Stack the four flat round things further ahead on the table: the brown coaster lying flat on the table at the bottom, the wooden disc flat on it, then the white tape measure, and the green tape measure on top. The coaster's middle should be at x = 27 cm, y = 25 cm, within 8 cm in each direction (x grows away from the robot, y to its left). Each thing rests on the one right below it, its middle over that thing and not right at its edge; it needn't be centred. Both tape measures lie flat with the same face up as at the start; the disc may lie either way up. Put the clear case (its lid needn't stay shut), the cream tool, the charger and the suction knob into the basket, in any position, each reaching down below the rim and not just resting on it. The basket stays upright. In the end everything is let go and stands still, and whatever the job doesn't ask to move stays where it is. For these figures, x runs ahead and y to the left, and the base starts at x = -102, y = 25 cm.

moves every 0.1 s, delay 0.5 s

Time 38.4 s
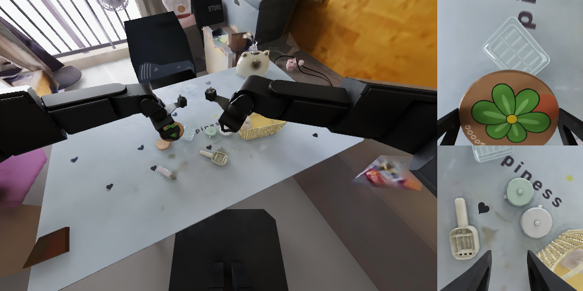C560 R500599326469594516546500589036e592548302 L448612335514599508554499416094e386535284

R491507486500498500500 L490507520
R489508483499497500500 L490507522
R492507485499497500500 L491504518
R493505488 L492504513
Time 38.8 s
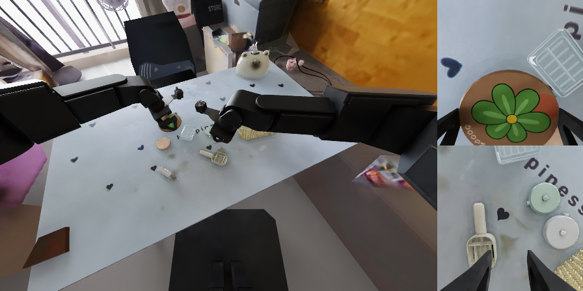C560 R494604319469594515543500590036e586550304 L444615347514599508555499416094e391537287

R495506490 L494505510
R494506489e493499503 L497506508
R495505490e493498503 L497506506
R496504490499497499500 L497507505
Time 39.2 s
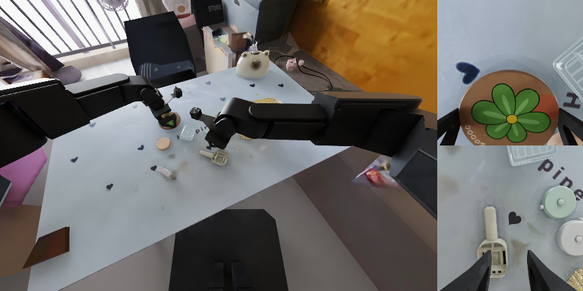C560 R490606315469594515542500591036e583553304 L441618352515599508555499417094e394538290

R495501492 L496508505
R496502493 L497508504
R498502494 L497506502
R499501495 L497503502
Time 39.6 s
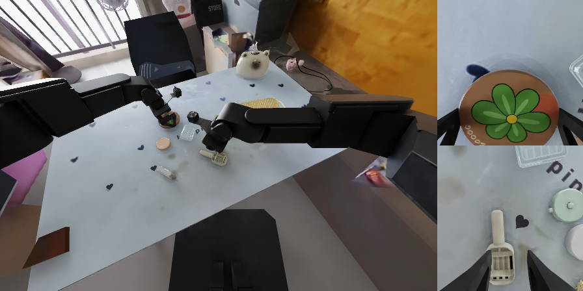C560 R488608313468594515542500591036e581554304 L440620355514598509556500417094e396539292

R499501496 L498502502
R499501496 L498502501
R499500496 L499502501
R499500498 L499502501
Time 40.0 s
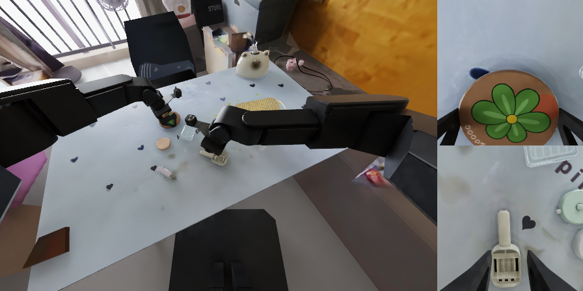C560 R487609311469594514541500591036e579554305 L439622356514598510556500417094e397539293

L499501501
hold
hold
hold
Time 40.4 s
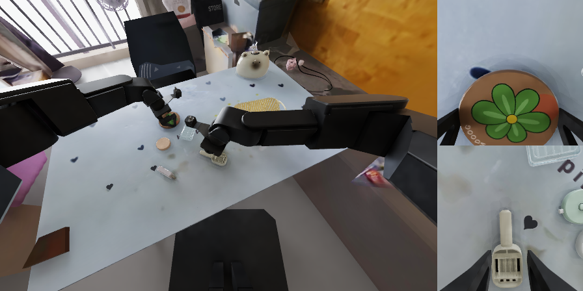C560 R487609311469594513540500591036e579554305 L439622356514599510556500417094e397540293

R498506501 L500500501500500500514
R496512502500499500500 L500500501500500500507
R495518501 L500492501500500500506
R497523503500500498500 L500485500
R498526501 L499479494501499498500
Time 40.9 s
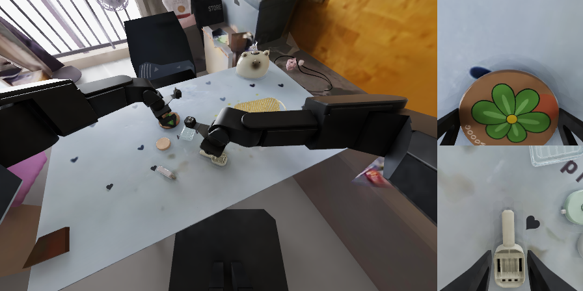C560 R487609310469594513540500592036e578554305 L439623356514599510556500417094e397540293

R498525501 L499475488502498496500
R499523502 L495477478503497496500
R500523502 L498478472504496495500
R501515501 L501482465503497494500
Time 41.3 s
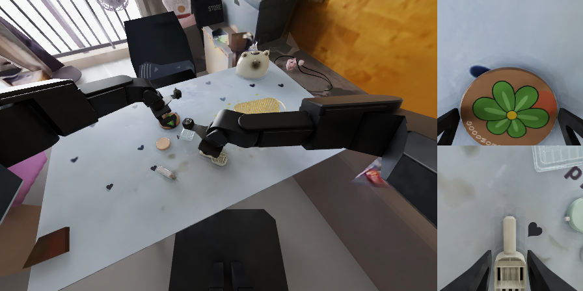C560 R484612311467594513538500593036e577555305 L438623356513599509556500417099e397539292

R502509501 L502487462501498494500
R501504501 L502489462502498493500
R501504501 L501488466503498494500e477500466
R501504500 L500492475501499496500
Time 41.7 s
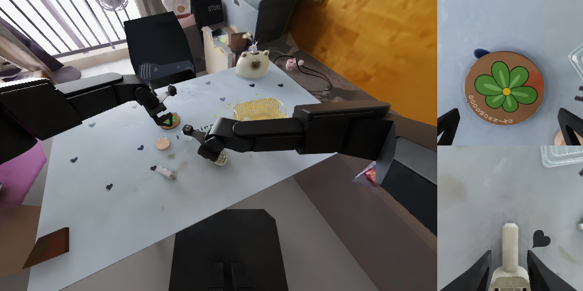C560 R483619311468594513537500593036e574558304 L436615352514598513561502421099e390536287

R501504500 L502494480502499497500
R501503500 L499494482503498497500
R501502500 L497495478502498497500
L496496483
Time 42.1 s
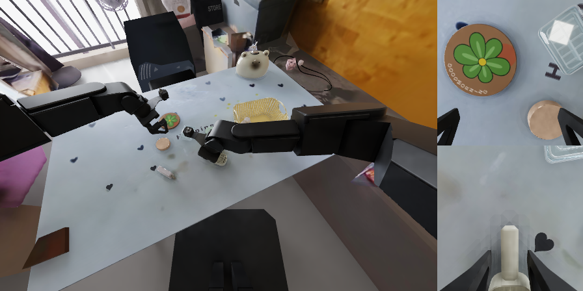C560 R483621311468594513538500593036e574559304 L435611339519597518565501424099e380535276

L500494488502500498500
L501495491502499498500
L498496489
L499496491502499498500
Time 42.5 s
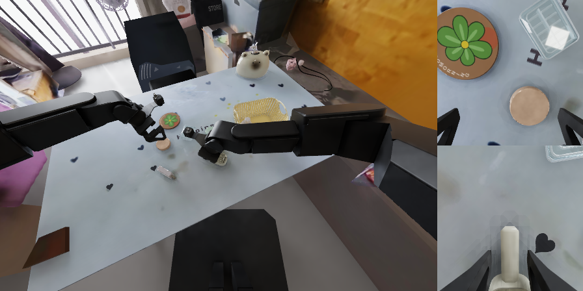C560 R483622311469594513538500592036e574560304 L435611331522595520568500426099e376535268

L499496492
L497497490
L498496492
L499496495
